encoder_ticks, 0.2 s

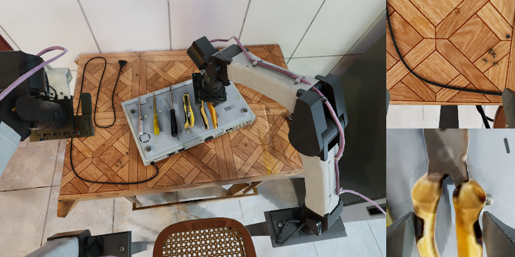R joints 32 128 108 -53 9 30, 409 -68 69, 33 2 -94, 1 -100 -2, 51. L joints 0 74 69 -57 0 0, 280 309 187, 46 0 -89, -1 -100 0, 86. Camera 2 66 694, 45 -11 -89, -13 -99 5
2410,3501,3276,1446,2148,2390,51,2046,2895,2832,1400,2048,2051,86

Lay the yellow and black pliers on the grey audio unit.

2417,3509,3252,1472,2171,2401,10,2046,2895,2832,1400,2048,2051,87
